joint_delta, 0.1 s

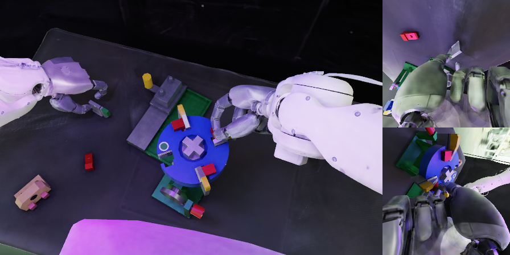R joints 126 -27 -43 97 -22 10 -18, 428 19 227, -40 51 -76, -89 0 46, 0, tips -37 -91 190, -35 -94 191, -21 -75 99, -2 -79 92, 15 -87 82. L joints 101 -58 -43 75 -102 -10 16, 500 335 74, 7 -5 -100, 94 -34 8, 23, tips -45 81 196, -43 112 197, -20 75 102, 0 77 96, 19 83 84. Camera 187 3 796, 38 9 -92, 24 -97 0

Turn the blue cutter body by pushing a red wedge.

R502497497506499501500500t500500500i500500500l500500500 L500500500500500500500502t500501500i500500500m500500500r500500500
